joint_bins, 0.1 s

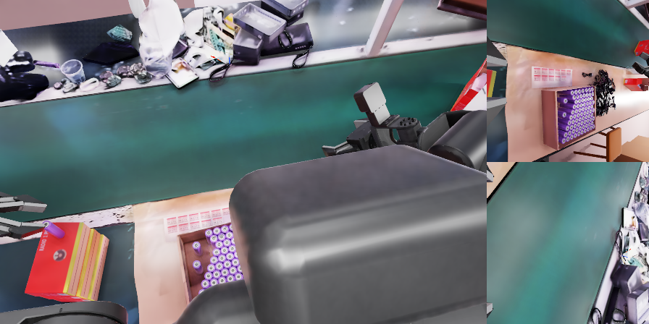R joints 2 -46 5 -127 -48 61 0, 433 -227 153, 61 36 -71, 51 -86 -1, 107. L joints 14 95 -22 -79 55 -38 -74, 312 425 231, 1 -79 -61, -100 -1 0, 34. Camera 16 78 852, 48 -9 -87, -18 -98 0

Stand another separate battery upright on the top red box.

128 128 128 128 128 128 128 255 127 137 119 122 133 124 135 82
